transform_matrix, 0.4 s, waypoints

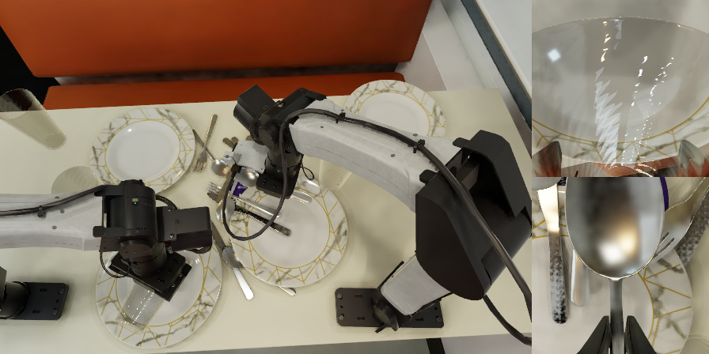R 224 -151 89, 2 8 -100, 96 -29 0, 11. L 34 72 76, -23 16 -96, -42 -91 -5, 73. Camera -47 -145 688, 44 2 -90, 2 -100 -2
right matrix: 0.292 0.956 0.023 0.224 0.952 -0.293 0.083 -0.151 0.087 -0.002 -0.996 0.089; gripper: 0.011
left matrix: 0.876 -0.422 -0.234 0.034 -0.393 -0.905 0.159 0.072 -0.279 -0.047 -0.959 0.076; gripper: 0.073

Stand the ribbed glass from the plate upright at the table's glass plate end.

right gripper: 0.000
left matrix: 0.881 -0.420 -0.218 0.036 -0.406 -0.908 0.105 0.063 -0.242 -0.004 -0.970 0.113; gripper: 0.055
